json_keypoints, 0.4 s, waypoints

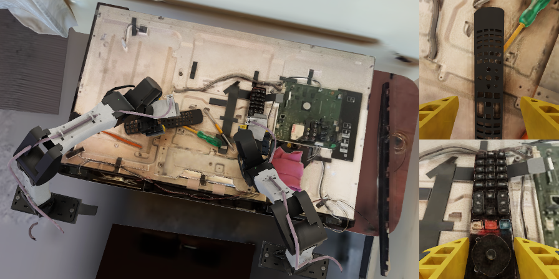R 377 -191 35, 73 5 -69, 8 -100 1, 47. L 342 105 80, 14 -37 -92, -93 -37 1, 66. Camera 57 -118 1471, 18 4 -98, 22 -98 0
{"right": {"points": [290.3, -197.8, 117.1, 374.7, -158.2, 34.5, 380.3, -224.7, 35.3]}, "left": {"points": [324.8, 150.1, 189.6, 301.9, 89.3, 80.0, 381.2, 121.3, 79.0]}}

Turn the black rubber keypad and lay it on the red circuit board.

{"right": {"points": [289.2, -198.2, 116.9, 372.0, -142.2, 33.9, 380.4, -241.4, 35.1]}, "left": {"points": [324.8, 150.1, 189.6, 302.3, 89.5, 80.0, 380.8, 121.2, 79.0]}}
